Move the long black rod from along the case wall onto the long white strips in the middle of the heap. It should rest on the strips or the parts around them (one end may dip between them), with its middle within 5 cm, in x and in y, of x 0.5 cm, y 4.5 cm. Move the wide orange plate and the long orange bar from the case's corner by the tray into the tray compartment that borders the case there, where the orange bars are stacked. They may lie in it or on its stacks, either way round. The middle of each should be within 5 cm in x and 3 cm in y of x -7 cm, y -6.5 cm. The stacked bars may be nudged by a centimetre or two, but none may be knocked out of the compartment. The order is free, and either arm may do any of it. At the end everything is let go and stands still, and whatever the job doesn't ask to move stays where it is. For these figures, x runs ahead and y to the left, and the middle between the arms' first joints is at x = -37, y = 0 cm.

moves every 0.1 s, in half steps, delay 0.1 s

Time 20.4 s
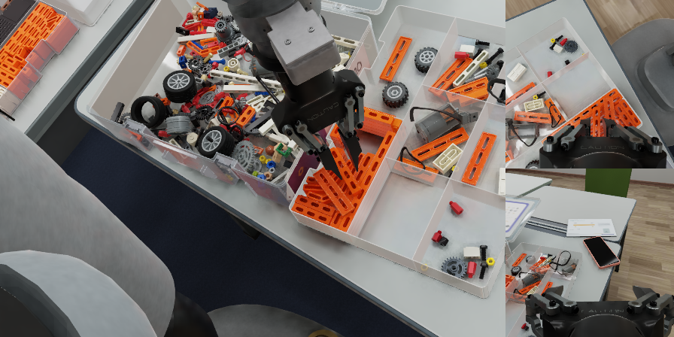C557 R529634305526558577596497471101e440603192 L470661336504597477409495460018e408528389

L469434544500500500521
L449448559500500500521
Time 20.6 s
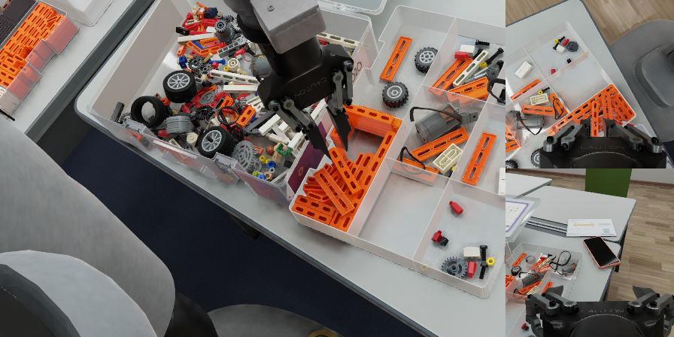C557 R529634305526558577596497471101e440603192 L469655339505597477409495460024e403524389

L434464574501498502515e410464514
L432472575500500500505e411470512
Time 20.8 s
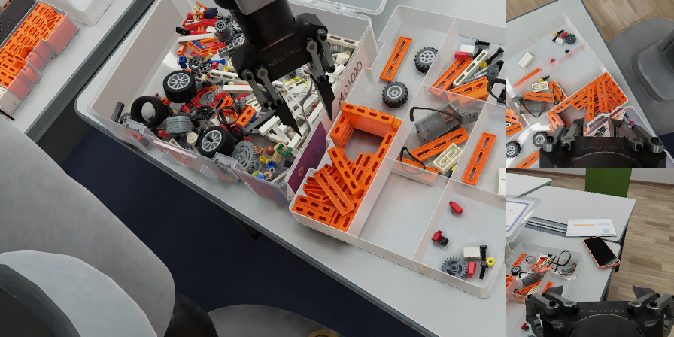C557 R529634305526558577596497471101e440603192 L461650349505597477409495460038e393519391

L442480564
L451484553
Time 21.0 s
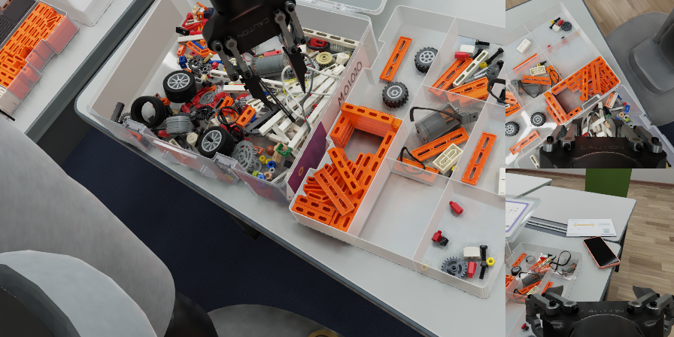C557 R529634305526558577596497471101e440603192 L457648354505597477409495460039e387517391

L465490535
L473494524
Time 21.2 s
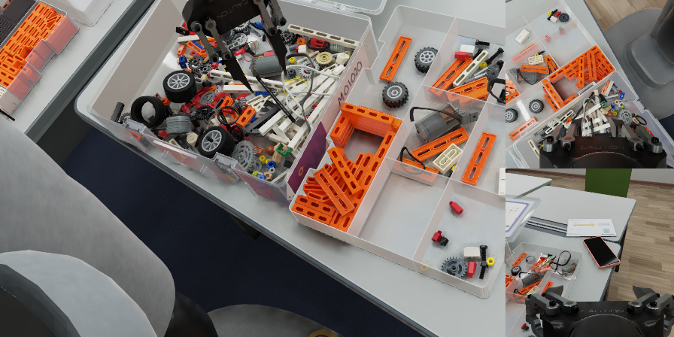C557 R529634305526558577596497471101e440603192 L453647358505597477409495460039e383515391

L487498510
L493500505
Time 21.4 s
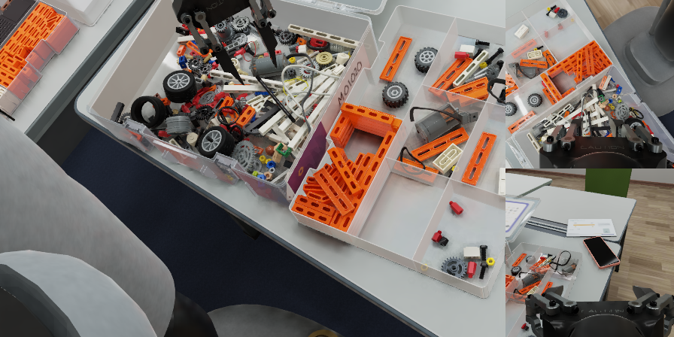C557 R529634305526558577596497471101e440603192 L452647359505597477409495460039e381515391

hold
hold
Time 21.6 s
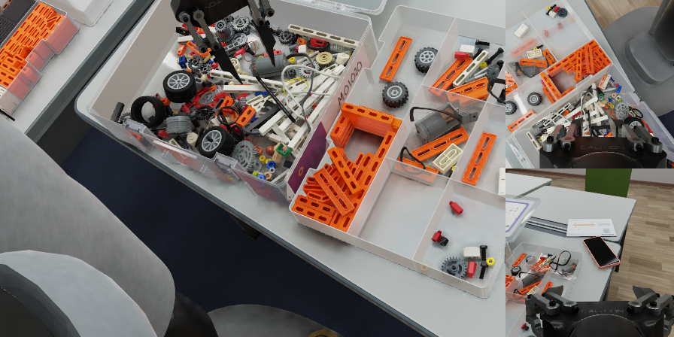C557 R529634305526558577596497471101e440603192 L452647359505597477409495460039e381514391

hold
hold
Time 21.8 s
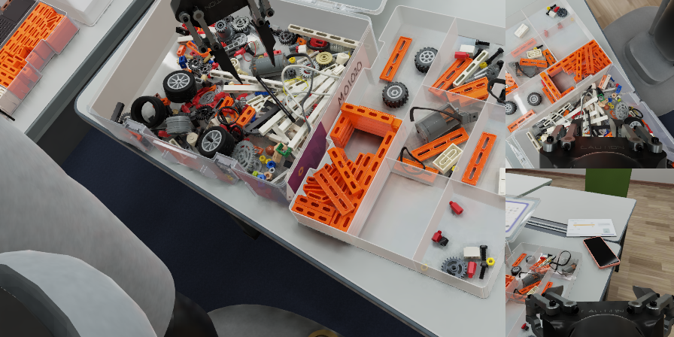C557 R529634305526558577596497471101e440603192 L452647359505597477409495460039e381514391

hold
hold
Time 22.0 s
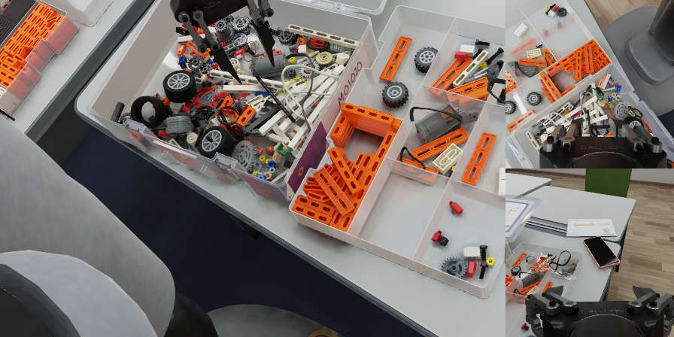C557 R529634305526558577596497471101e440603192 L451647359505597477409495460039e381514391

hold
hold
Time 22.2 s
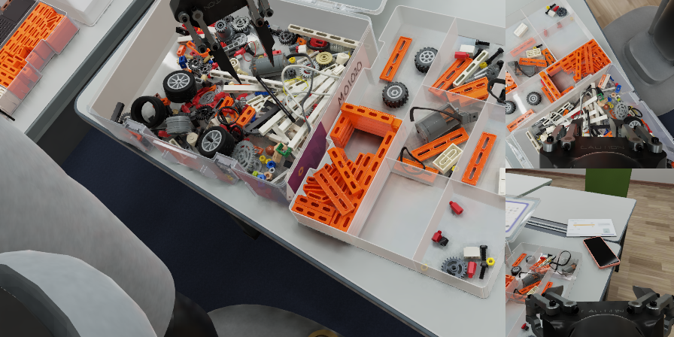C557 R529634305526558577596497471101e440603192 L451647359505597477409495460039e381514391

hold
hold
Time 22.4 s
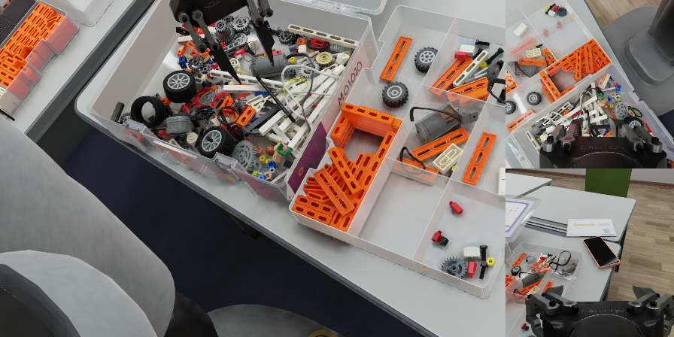C557 R529634305526558577596497471101e440603192 L451647359505597477409495460039e381514391

hold
hold
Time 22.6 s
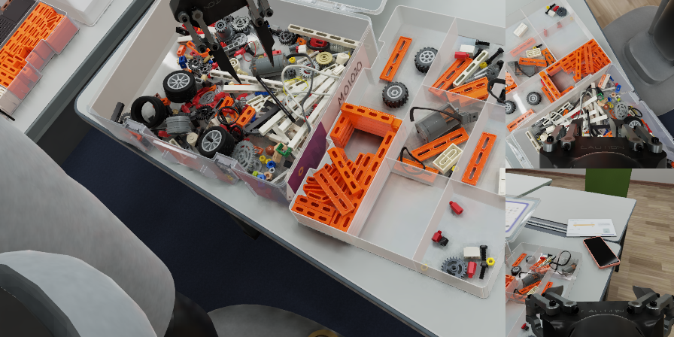C557 R529634305526558577596497471101e440603192 L451647359505597477409495460039e381514391

done
